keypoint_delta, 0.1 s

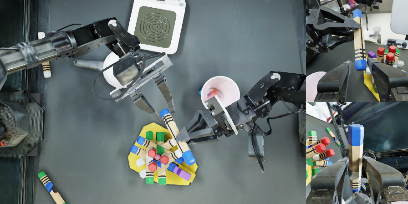R 30 624 -37, -84 13 -52, -33 -89 32, 22. L -9 655 20, 54 13 -83, -84 13 -53, 23. Camera 863, -5 100 7, 100 6 0

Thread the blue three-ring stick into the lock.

R500500500493481507507520493 L500500500519497512481503488
